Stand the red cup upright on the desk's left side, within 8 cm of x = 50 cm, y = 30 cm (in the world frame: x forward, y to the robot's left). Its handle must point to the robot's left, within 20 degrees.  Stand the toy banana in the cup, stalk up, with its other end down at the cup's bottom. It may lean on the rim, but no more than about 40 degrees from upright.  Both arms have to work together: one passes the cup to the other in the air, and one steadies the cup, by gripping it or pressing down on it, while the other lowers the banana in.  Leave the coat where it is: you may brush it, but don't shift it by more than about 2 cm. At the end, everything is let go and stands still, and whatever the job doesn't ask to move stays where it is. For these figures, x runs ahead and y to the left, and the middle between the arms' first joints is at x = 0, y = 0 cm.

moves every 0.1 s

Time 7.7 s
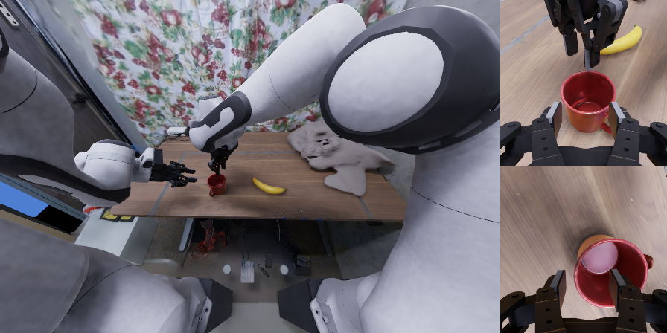C546 R466628367497600493459492409040e546514296 L438621352574557535543500410044e438495267

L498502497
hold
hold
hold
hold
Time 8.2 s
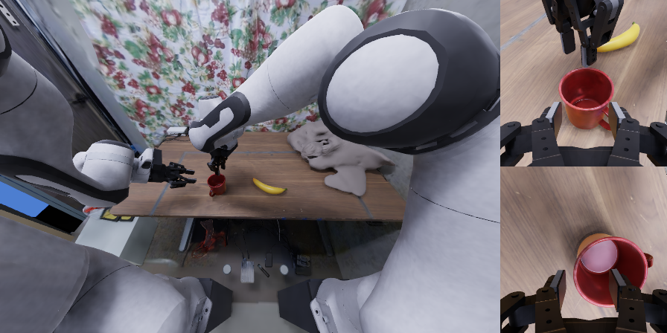C546 R465628367496600493459492409040e545515297 L438621351575557534542500409044e438495267

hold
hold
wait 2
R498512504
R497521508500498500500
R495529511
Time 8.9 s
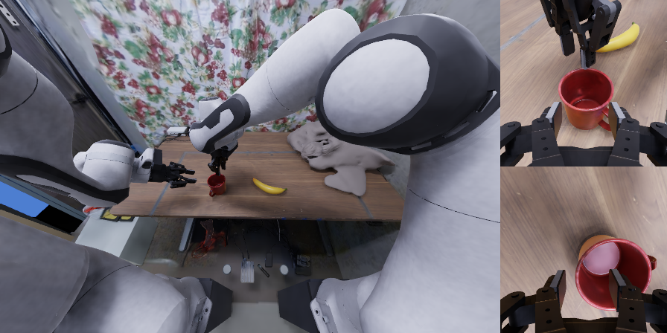C546 R466631367498600493459492409040e545516297 L438621351575557534542500409044e438495267

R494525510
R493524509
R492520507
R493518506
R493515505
